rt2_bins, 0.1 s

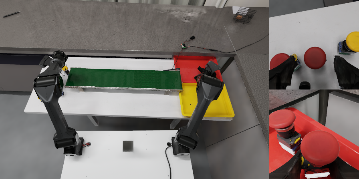R 485 -583 32, 60 -66 -46, -74 -68 2, 37. L 436 487 96, 11 59 -80, 97 -23 -3, 55. Camera -153 -37 896, 50 0 -87, -1 -100 0

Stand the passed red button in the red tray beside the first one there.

0 128 128 128 128 128 128 224 129 129 126 128 128 128 113
